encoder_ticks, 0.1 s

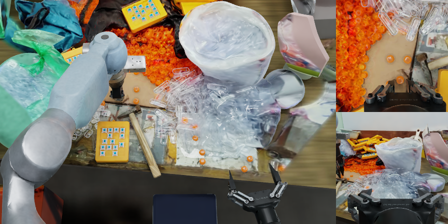R joints -96 77 33 128 9 -15 -4, 420 -205 143, 95 17 -28, 18 -98 2, 104. L joints -27 -83 96 -31 -40 20 59, 681 151 20, 8 1 -100, -100 -5 -8, 26. Camera 127 6 1205, 39 0 -92, -1 -100 0
951,2929,2423,3509,2156,1880,2005,104,1737,1106,3143,1701,1598,2281,2724,26

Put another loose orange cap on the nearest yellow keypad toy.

951,2929,2423,3509,2156,1880,2005,104,1740,1106,3143,1702,1599,2280,2722,26
